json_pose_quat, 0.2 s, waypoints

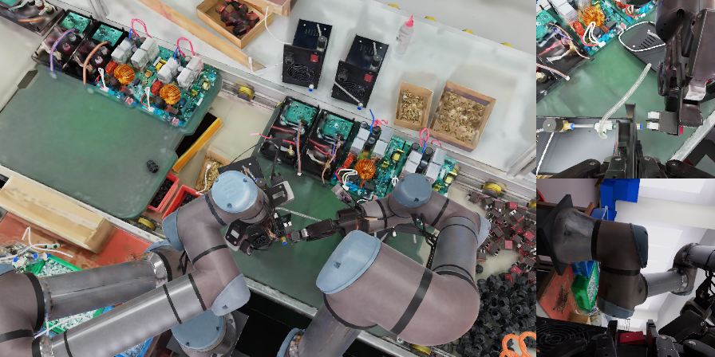R 273 77 327, -63 77 -1, -10 -7 99, 31. L 282 147 342, 21 -15 -97, -70 -72 -4, 9. Camera -61 -2 1487, 36 16 -92, 41 -91 0
{"right": {"position": [0.273, 0.077, 0.327], "rotation": [0.195, 0.279, -0.652, -0.677], "gripper": 0.031}, "left": {"position": [0.282, 0.147, 0.342], "rotation": [0.032, 0.918, -0.375, 0.126], "gripper": 0.009}}

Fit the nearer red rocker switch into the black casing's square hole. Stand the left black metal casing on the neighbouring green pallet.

{"right": {"position": [0.273, 0.084, 0.324], "rotation": [0.197, 0.279, -0.652, -0.677], "gripper": 0.000}, "left": {"rotation": [0.031, 0.918, -0.375, 0.125], "gripper": 0.000}}
